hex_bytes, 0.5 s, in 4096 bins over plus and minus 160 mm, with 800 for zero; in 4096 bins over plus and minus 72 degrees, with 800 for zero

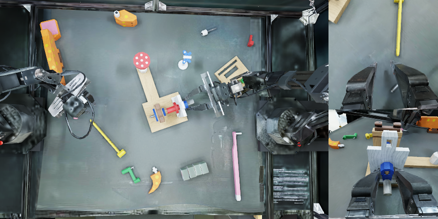R 121 774 60, -90 28 -34, -37 -5 93, 23. L -204 797 49, 46 80 -38, -65 1 -76, 26. Camera 846, 6 100 5, 100 -6 0

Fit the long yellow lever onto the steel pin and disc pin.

800800800800800800FFF8458F47B179189C87A979
